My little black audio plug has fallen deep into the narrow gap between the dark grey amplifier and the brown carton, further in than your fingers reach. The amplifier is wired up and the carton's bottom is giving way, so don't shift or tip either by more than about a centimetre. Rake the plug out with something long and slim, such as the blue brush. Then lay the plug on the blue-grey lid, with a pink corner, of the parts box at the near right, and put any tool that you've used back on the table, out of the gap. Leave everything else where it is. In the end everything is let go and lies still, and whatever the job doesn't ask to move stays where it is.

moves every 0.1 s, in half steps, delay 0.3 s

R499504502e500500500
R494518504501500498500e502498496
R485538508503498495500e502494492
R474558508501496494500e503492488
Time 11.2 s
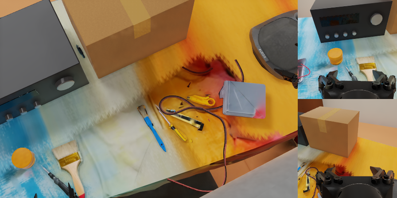C573 R585716343441559555567498574090e609698217 L435756267473562574595502532089e479680132

R465574508501496494500e504490486
R455586506502496492500e504488482
R444596498503496493500e506484478
R429602491505494494500e506482474
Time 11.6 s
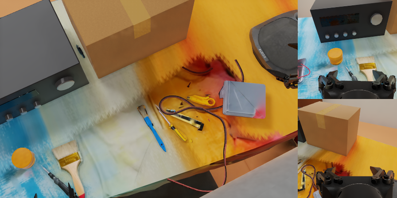C573 R582723346443560556566493575090e609697215 L435756267473562574595502532089e479680132

R417606479504494497500e506482474
R403602466506496501500e506480474
R395596451507496503500e507476470
R387590434506496507500e506476472
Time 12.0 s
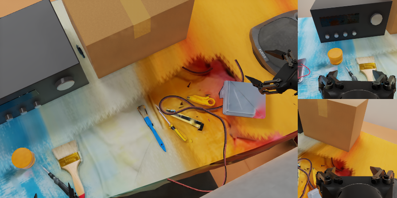C573 R571741348445560558564485575090e610694211 L435756267473562574595502532089e479680132

R386578422505498509500e506476472
R384566408506500511500e506476472
R385552397504502515500e506474474
R393542388500504518500e506476474
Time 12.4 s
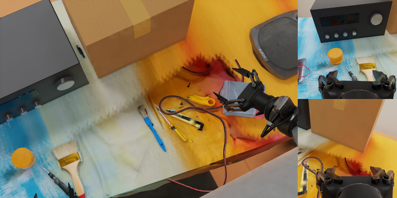C573 R548759339443553563564481574090e612689206 L435756267473562574595502532089e479680132

R403528386500506520500e505476476
R416518388498508519500e506478478
R427510391496510518500e505478480
R439502399494510517500e504480482
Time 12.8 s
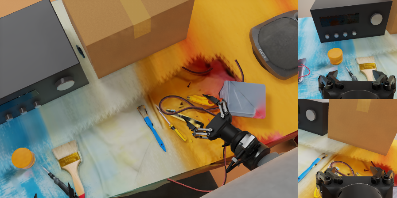C573 R527765320440542568569485571090e613685201 L435756267473562574595502532089e479680132

R452500409493508514500e503482484
R464498426494506513500e501486487
R475498444496506509500e502490492
R487500465497504505500e501494494
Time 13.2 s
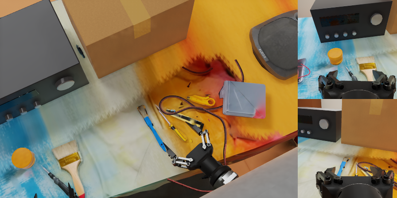C573 R516765302441536572576495565090e613681198 L435756267473562574595502532089e479680132

R493500481e502496496
R499502493
hold
hold
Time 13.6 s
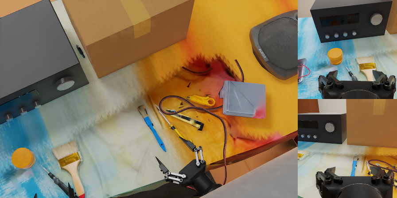C573 R513765295441535573578500563090e614680197 L435756267473562574595502532089e479680132

hold
R505500498e507496503
R523496502499500497500e524488511
R546494506500498496500e544476523
R566486511503496495500e566464538
R583480517501496494500e583452554
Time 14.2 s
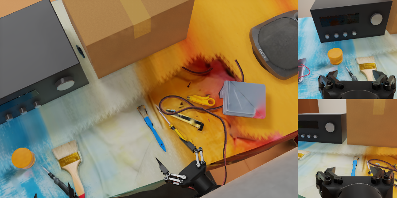C573 R514765295441535573578500563090e617678199 L435756267473562574595502532089e479680132

R588474519501494494500e593438570
R586464520501492494500e597428590
R578460521499490493500e596418607
R565454522498486495500e588410623
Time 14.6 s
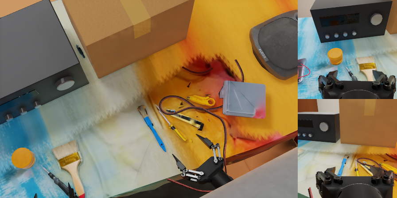C573 R529761298441537572577498564090e630670208 L435756267473562574595502532089e479680132

R551452519495484496500e574408639
R533454515491484496500e557408651
R512456508487484499500e538412659
R495462502487484500500e518422663
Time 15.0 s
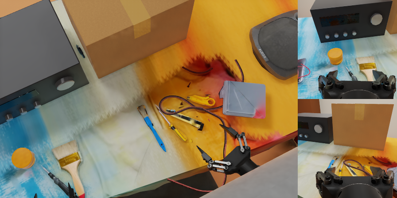C573 R543752303439540568574497567090e645655230 L435756267473562574595502532089e479680132

R484472492485482499500e500432661
R473478483483482499500e483440653
R467484476481484498500e471452643
R466490469481486498500e461464630
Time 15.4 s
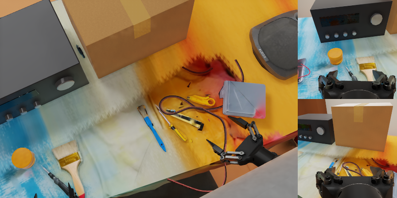C573 R545745305434546559568504573090e650640259 L435756267473562574595502532089e479680132

R469494468484488497500e457476610
R473496468486490498500e460484590
R477498474489492499500e468490564
R484498488496494500500e480494537
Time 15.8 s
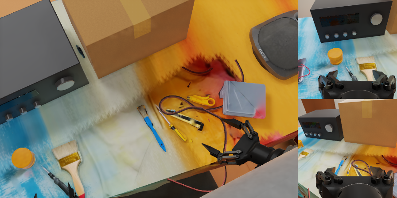C573 R540743300431554548563512577090e646632283 L435756267473562574595502532089e479680132

R493500490e489498519
R501504489
hold
hold
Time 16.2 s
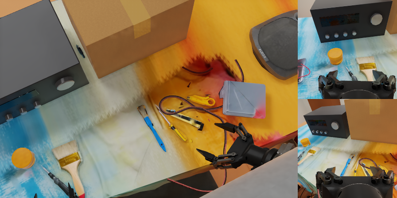C573 R537743297429556543560516578090e641630292 L435756267473562574595502532089e479680132

hold
R499500502e490498517
R502506505502498496500e484500524
R506516507505494494500e484502525
R509522513508492493500e480506528
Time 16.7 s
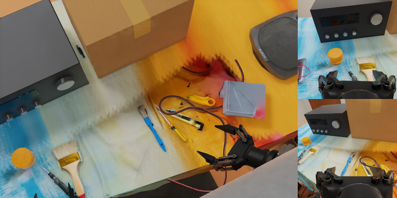C573 R537743297429556543560516578090e639630295 L435756267473562574595502532089e479680132

R508526517511490492500e475512535
R500530520513488491500e468522540
R490534517514488493500e464534543
R477534511515488496500e460546543
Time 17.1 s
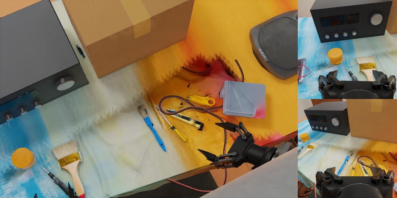C573 R538747300430557543557509582090e636632300 L435756267473562574595502532089e479680132

R467538504514490498500e457558540
R453538498512490503500e456572532
R439536489510494507500e456582523
R432532484511498510500e458594509
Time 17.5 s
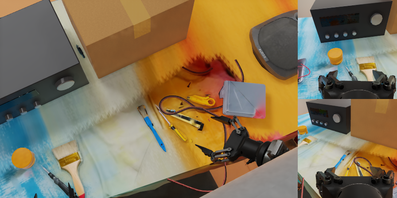C573 R535753304429555544551497586090e629640307 L435756267473562574595502532089e479680132

R426530474507502512500e462602496
R429530471504508515500e465606479
R435526469503514517500e470608466
R445524467501520516500e476606451
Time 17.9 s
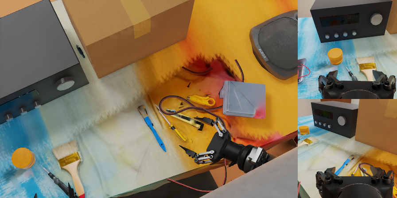C573 R522759304426547548550492586090e621656309 L435756267473562574595502532089e479680132

R455524468500522513500e482598439
R470522470497526512500e488588431
R485522475496528509500e492576428
R495522478497526507500e494564429
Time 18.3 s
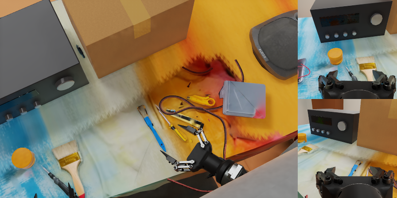C573 R511762300428537558561495579090e617675301 L435756267473562574595502532089e479680132

R504520482498524504500e496552432
R509518485496522503500e499540442
R510514487496518503500e500528453
R509508491497510501500e500518471
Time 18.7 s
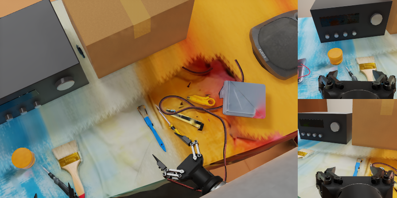C573 R510766297436535569573498568090e615687291 L435756267473562574595502532089e479680132

R504504495e500508487
hold
hold
hold
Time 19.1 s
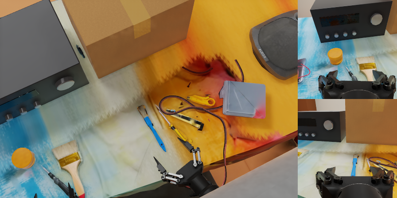C573 R512768296443535574579500561090e615692283 L435756267473562574595502532089e479680132

hold
R495512506500504500460
R489524515500508500460
R484528519502508501460e491524463
R484526519501508503469e497524454
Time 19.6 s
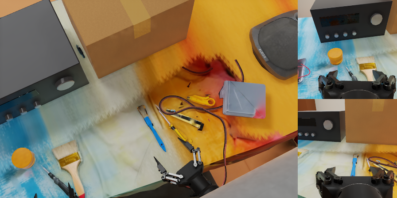C573 R512769296444536575580500560080e615693281 L435756267473562574595502532089e479680132

R494530513500508500481
R494532508498506499491
R493530506e496516467
R496526503e501512461
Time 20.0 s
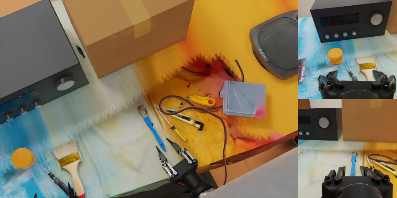C573 R509774300448535578583500556032e613696276 L435756267473562574595502532089e479680132

R504518500500502500470
R504508497500502500470
R499504497500500500480
R501502498500500500487
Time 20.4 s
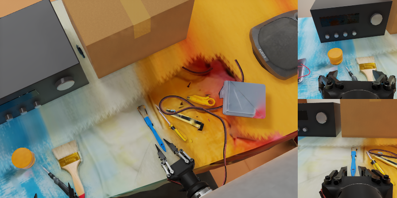C573 R508779301449535578584500555020e613699272 L435756267473562574595502532089e479680132

R501502498500500500487
R502502496500500500487
R500486500
R499470502
R490460517498500499490
R480460533498498499490e518484508
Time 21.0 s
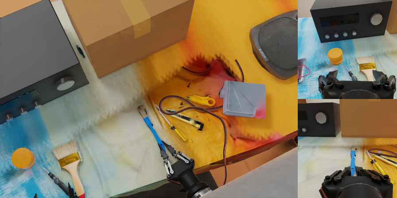C573 R508779300449535579584500554014e613698271 L435756267473562574595502532089e479680132

R476464542e514488507
R486476535500500500490
R489484524
R487482523
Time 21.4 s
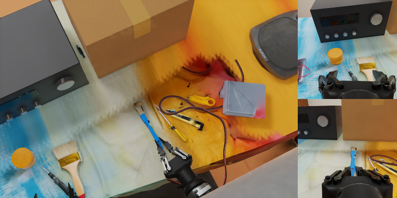C573 R505773303448537577583500556014e615697273 L435756267473562574595502532089e479680132

R491486520500500500490
R491488515
R492488516
R493488514
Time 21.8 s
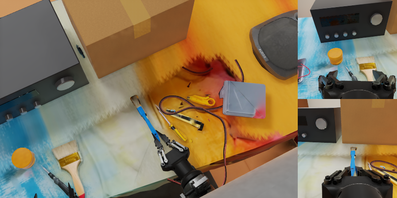C573 R503771307448538577583500556014e616696274 L435756267473562574595502532089e479680132

R493490514
R491490514
R494490513
R496492509
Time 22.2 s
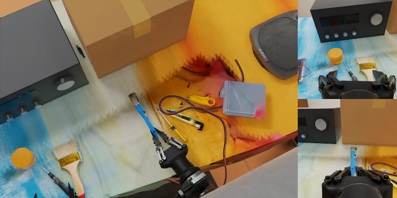C573 R502769309448539577583500556014e616695275 L435756267473562574595502532089e479680132

R497494505
R497494505
R497494505
R497494505
